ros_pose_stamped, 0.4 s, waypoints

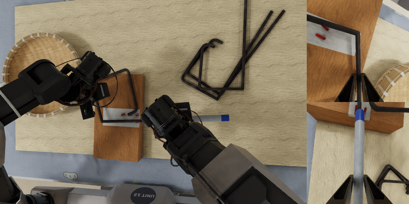R 244 -149 100, 15 4 -99, 99 5 15, 18. L 313 121 96, -8 19 -98, -24 95 21, 8. Camera 297 -206 736, 0 22 -98, -2 -97 -22
right_pose: {position: {x: 0.2442, y: -0.1490, z: 0.0996}, orientation: {x: 0.684, y: 0.725, z: 0.064, w: 0.042}}
right_gripper: {position: 0.0181}
left_pose: {position: {x: 0.3131, y: 0.1212, z: 0.0962}, orientation: {x: 0.123, y: -0.987, z: -0.102, w: 0.027}}
left_gripper: {position: 0.0083}

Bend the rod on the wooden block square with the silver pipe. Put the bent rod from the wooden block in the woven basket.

right_pose: {position: {x: 0.2371, y: -0.1515, z: 0.1017}, orientation: {x: 0.710, y: 0.699, z: 0.066, w: 0.049}}
right_gripper: {position: 0.0000}
left_pose: {position: {x: 0.3253, y: 0.1183, z: 0.1048}, orientation: {x: 0.099, y: -0.991, z: -0.092, w: 0.016}}
left_gripper: {position: 0.0000}
